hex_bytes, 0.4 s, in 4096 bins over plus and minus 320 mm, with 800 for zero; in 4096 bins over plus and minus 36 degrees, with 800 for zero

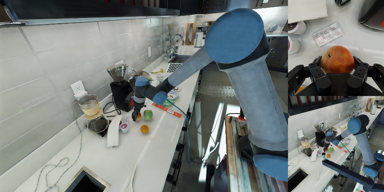R -101 556 607, -24 97 8, 32 0 95, 65. Camera 591, -5 54 84, 100 8 0

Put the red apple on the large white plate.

7F494645D7E37F9878B55
